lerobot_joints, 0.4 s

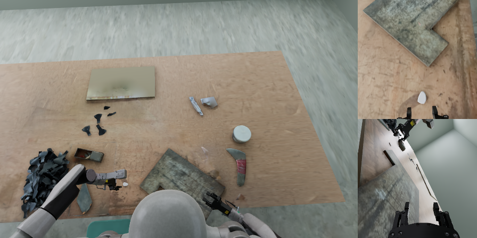R joints -63 62 -5 -105 -55 -38 -53, 177 -194 92, 60 80 2, 41 -32 85, 49. L joints -113 87 137 -112 -25 17 -55, 294 298 68, 3 -37 -93, -100 -7 -1, 44. Camera 80 -37 1216, 46 -3 -89, -7 -100 0
{"right_j1.pos": -63.3, "right_j2.pos": 61.8, "right_j3.pos": -4.8, "right_j4.pos": -105.5, "right_j5.pos": -55.2, "right_j6.pos": -37.7, "right_j7.pos": -52.6, "right_grip.pos": 71, "left_j1.pos": -113.0, "left_j2.pos": 86.5, "left_j3.pos": 137.0, "left_j4.pos": -112.3, "left_j5.pos": -24.9, "left_j6.pos": 17.3, "left_j7.pos": -54.9, "left_grip.pos": 63}

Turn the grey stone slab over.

{"right_j1.pos": -77.8, "right_j2.pos": 56.2, "right_j3.pos": 7.2, "right_j4.pos": -103.3, "right_j5.pos": -63.7, "right_j6.pos": -40.4, "right_j7.pos": -58.0, "right_grip.pos": 72, "left_j1.pos": -113.0, "left_j2.pos": 86.5, "left_j3.pos": 137.0, "left_j4.pos": -112.3, "left_j5.pos": -24.9, "left_j6.pos": 17.3, "left_j7.pos": -54.9, "left_grip.pos": 64}
